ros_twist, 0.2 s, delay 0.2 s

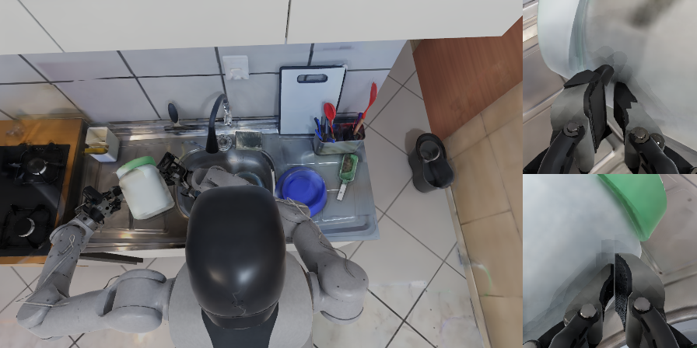R 441 326 97, 29 90 -33, 89 -38 -25, 0. L 379 469 97, 78 -59 -21, -61 -79 -6, 0. Camera 43 -48 1237, 31 -1 -95, -4 -100 0

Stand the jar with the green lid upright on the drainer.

right_twist: {linear: {x: 0.015, y: 0.003, z: 0.009}, angular: {x: -0.02, y: 0.00, z: -0.09}}
right_gripper: {position: 0.000}
left_twist: {linear: {x: 0.018, y: 0.013, z: 0.020}, angular: {x: -0.03, y: -0.01, z: 0.00}}
left_gripper: {position: 0.000}
